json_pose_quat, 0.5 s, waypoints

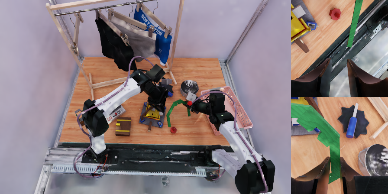R 271 -171 164, 53 74 -42, 84 -38 38, 14. L 213 -30 206, -7 -55 -83, -49 -71 51, 26. Camera -165 40 956, 51 2 -86, 2 -100 -1
{"right": {"position": [0.271, -0.171, 0.164], "rotation": [0.137, -0.648, -0.538, -0.521], "gripper": 0.014}, "left": {"position": [0.213, -0.030, 0.206], "rotation": [0.286, 0.924, -0.252, 0.040], "gripper": 0.026}}

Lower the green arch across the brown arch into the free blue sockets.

{"right": {"position": [0.276, -0.138, 0.161], "rotation": [0.146, -0.545, -0.606, -0.561], "gripper": 0.000}, "left": {"position": [0.213, -0.030, 0.207], "rotation": [0.286, 0.923, -0.252, 0.041]}}
